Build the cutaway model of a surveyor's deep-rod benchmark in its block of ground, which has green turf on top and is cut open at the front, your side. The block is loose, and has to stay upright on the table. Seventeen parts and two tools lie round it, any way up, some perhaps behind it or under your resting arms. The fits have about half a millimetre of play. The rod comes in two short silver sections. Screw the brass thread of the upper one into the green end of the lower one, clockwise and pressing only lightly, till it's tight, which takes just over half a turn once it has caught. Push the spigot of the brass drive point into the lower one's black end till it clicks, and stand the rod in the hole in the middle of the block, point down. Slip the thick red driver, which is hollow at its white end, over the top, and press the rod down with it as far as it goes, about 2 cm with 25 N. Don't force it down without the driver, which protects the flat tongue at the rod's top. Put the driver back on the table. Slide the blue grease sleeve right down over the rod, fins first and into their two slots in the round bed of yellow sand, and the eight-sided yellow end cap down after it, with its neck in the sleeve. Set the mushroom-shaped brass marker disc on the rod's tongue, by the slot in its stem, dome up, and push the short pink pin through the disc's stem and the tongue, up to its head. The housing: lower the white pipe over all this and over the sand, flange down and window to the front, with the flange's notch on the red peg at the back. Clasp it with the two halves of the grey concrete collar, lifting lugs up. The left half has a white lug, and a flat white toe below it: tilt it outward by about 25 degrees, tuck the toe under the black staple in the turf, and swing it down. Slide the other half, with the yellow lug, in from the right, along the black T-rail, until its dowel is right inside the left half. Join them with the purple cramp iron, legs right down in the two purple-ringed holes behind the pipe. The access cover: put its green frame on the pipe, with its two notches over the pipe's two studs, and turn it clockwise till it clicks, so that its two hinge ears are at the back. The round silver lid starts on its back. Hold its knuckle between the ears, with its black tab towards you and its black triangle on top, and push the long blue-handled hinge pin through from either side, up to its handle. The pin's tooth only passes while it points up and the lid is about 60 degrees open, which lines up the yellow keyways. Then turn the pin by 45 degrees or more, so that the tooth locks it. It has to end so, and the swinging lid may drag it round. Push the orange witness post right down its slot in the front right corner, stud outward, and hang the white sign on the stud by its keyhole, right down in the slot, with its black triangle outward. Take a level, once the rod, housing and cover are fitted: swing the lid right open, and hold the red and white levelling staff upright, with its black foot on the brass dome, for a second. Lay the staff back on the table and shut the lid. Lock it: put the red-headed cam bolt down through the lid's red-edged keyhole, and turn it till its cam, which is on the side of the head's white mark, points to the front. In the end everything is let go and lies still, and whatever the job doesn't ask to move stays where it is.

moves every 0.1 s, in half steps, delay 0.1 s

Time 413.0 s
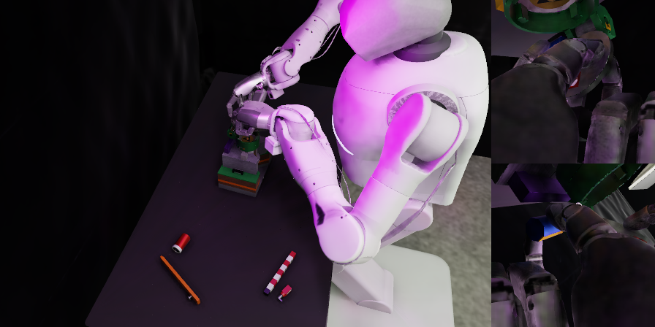C546 R493705493477579443594503466015e580638569 L493695472452584526417447519004e557690370

R498500493
R498500493
R498500493e490488494
R500500496e490488494
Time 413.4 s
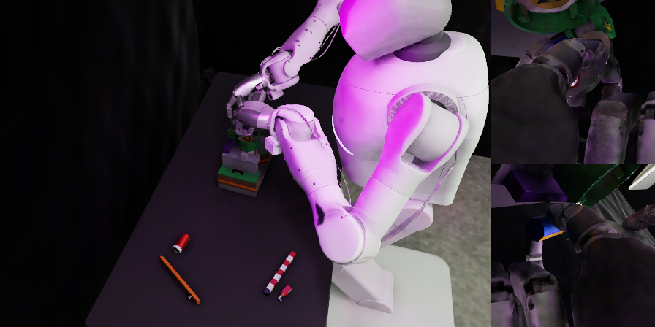C546 R492705491477579443594502466015e579638569 L493695472452584526417447519004e557690370

hold
hold
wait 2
R499500497
R498500495 L502500501501498503499
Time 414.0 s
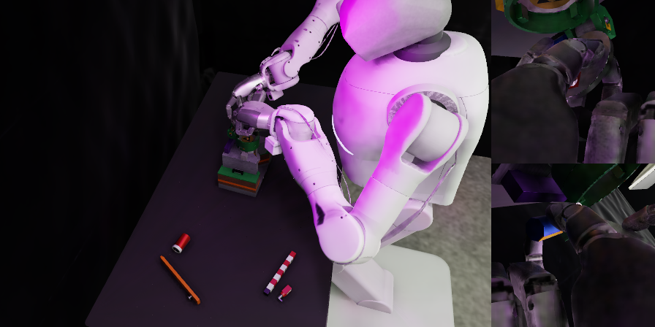C546 R492705491477579443594503466015e578637568 L493695472452584526417447519004e557690370

R497500492
R498500493
R498500495501498498490
R496500494
